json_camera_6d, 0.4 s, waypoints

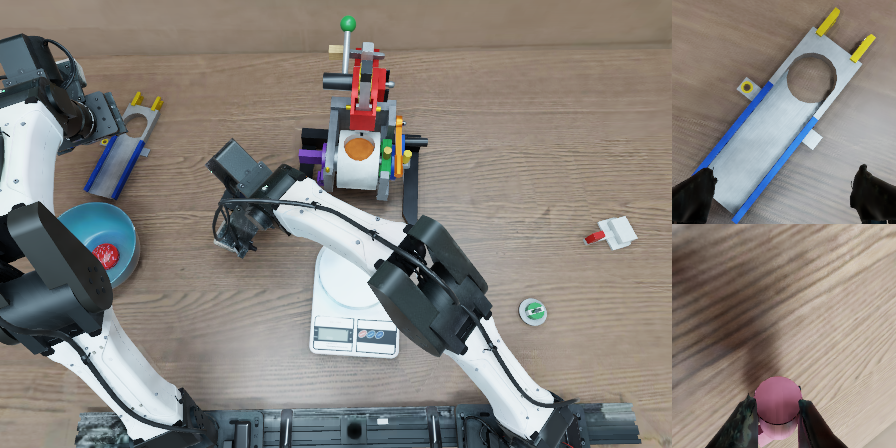R -165 -45 813, -34 -3 94, -84 -43 -33, 17. L -418 -170 767, -18 -13 98, 92 -36 12, 63. Camera 792, -1 -35 -94
{"right": {"position": [-0.165, -0.045, 0.813], "rotation": [-0.412, 0.903, -0.117, -0.844, -0.427, -0.325], "gripper": 0.017}, "left": {"position": [-0.418, -0.170, 0.767], "rotation": [-0.338, -0.924, -0.181, 0.924, -0.362, 0.124], "gripper": 0.063}}

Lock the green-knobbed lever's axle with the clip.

{"right": {"position": [-0.168, -0.052, 0.800], "rotation": [-0.417, 0.902, -0.112, -0.832, -0.429, -0.353], "gripper": 0.000}, "left": {"position": [-0.418, -0.170, 0.767], "rotation": [-0.338, -0.924, -0.181, 0.924, -0.362, 0.124], "gripper": 0.064}}
